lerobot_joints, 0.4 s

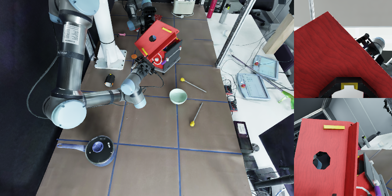R joints 42 -98 100 32 106 59, 372 -335 324, 32 93 -16, 76 -36 -54, 49. L joints -24 -137 -92 -161 -98 -13, 377 -172 380, 20 -94 -26, -98 -20 -2, 83. Camera 404 -1125 1024, -3 57 -82, 100 7 1
{"right_j1.pos": 42.3, "right_j2.pos": -98.3, "right_j3.pos": 100.4, "right_j4.pos": 31.6, "right_j5.pos": 105.6, "right_j6.pos": 58.6, "right_grip.pos": 56, "left_j1.pos": -24.2, "left_j2.pos": -137.4, "left_j3.pos": -92.2, "left_j4.pos": -161.1, "left_j5.pos": -98.0, "left_j6.pos": -13.0, "left_grip.pos": 94}

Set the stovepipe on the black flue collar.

{"right_j1.pos": 36.3, "right_j2.pos": -103.4, "right_j3.pos": 105.1, "right_j4.pos": 26.1, "right_j5.pos": 101.8, "right_j6.pos": 64.7, "right_grip.pos": 65, "left_j1.pos": -25.8, "left_j2.pos": -136.9, "left_j3.pos": -104.4, "left_j4.pos": -132.8, "left_j5.pos": -97.0, "left_j6.pos": -27.5, "left_grip.pos": 48}
